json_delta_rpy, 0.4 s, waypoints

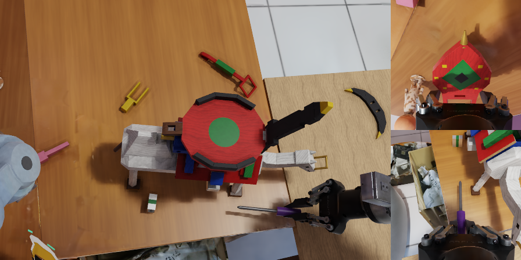R 424 -92 55, 8 50 -87, 99 -15 0, 16. L 617 521 52, 53 48 -70, -68 74 0, 74. Camera 294 213 872, 34 -16 -93, -6 -99 14

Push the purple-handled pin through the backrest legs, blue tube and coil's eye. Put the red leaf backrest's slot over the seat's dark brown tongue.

{"right": {"position": {"x": -30.6, "y": 72.2, "z": 33.6}, "rotation": {"roll": 16.3, "pitch": 16.5, "yaw": -10.8}, "grip": 0.00}, "left": {"position": {"x": -36.0, "y": -57.4, "z": 67.4}, "rotation": {"roll": -22.3, "pitch": 11.4, "yaw": 2.0}, "grip": 0.33}}
